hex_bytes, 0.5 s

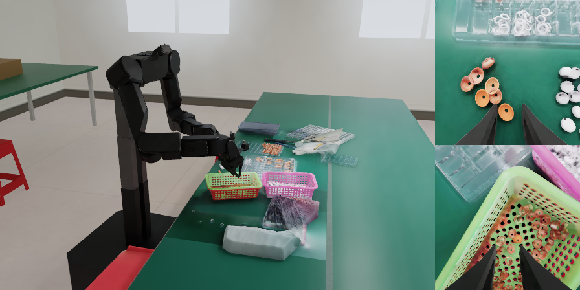R 81 732 1641, 29 93 22, 62 -1 -78, 28. L 50 802 2001, 54 84 -10, -18 0 -98, 28. Camera 815, 0 34 94, 100 0 0

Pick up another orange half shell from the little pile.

8597CC74B82086E7CAB3580D7F78018038037F1B45
